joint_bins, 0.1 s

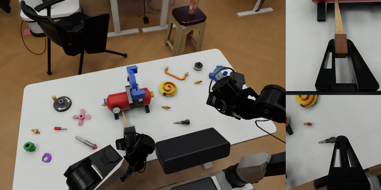R joints 37 80 -77 58 -27 59, 240 -255 221, 65 -12 -75, -42 -88 -22, 0. L joints -59 116 -33 -41 52 -32, 293 81 42, 93 -1 -37, -3 -100 -5, 16. Camera -51 109 805, 55 -16 -82, -27 -96 0

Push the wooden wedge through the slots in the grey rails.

128 128 128 128 128 128 0 130 122 124 140 120 139 0
